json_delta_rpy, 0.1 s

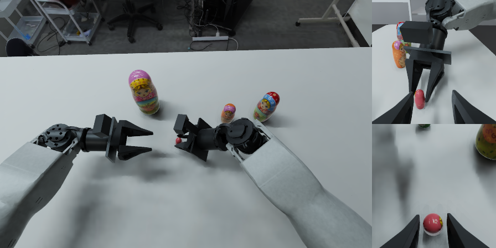R 453 24 35, 20 75 -63, 96 -27 -1, 30. L 426 102 113, 0 -99 -12, -100 0 0, 43. Camera 254 -10 559, 44 3 -90, -1 -100 -3

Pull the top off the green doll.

{"right": {"position": {"x": -0.1, "y": -0.5, "z": 1.2}}, "left": {"position": {"x": 1.0, "y": 1.1, "z": 1.6}, "rotation": {"roll": 0.7, "pitch": -0.1, "yaw": 0.0}, "grip": 0.48}}
